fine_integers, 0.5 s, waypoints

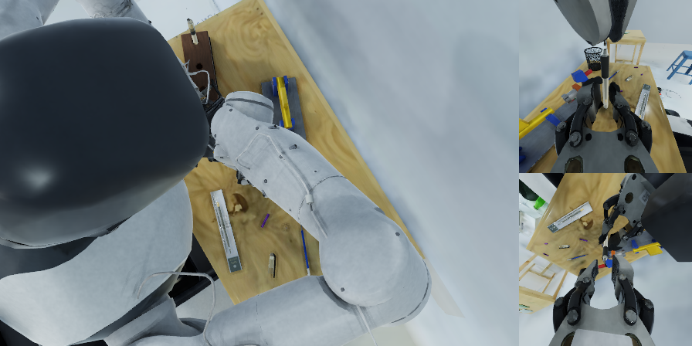R 246 0 193, -1 2 -100, 63 77 1, 24. L 246 3 115, 26 -97 -1, -97 -26 0, 10. Camera 155 -197 1359, 8 14 -99, 86 -51 0
24648,-29,19319,-10540,-29461,-237,2367,24578,311,11507,14020,-10833,13967,1046

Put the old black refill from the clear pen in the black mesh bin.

24605,-70,19118,-10526,-29437,-169,0,24590,304,11530,14015,-10764,13948,0
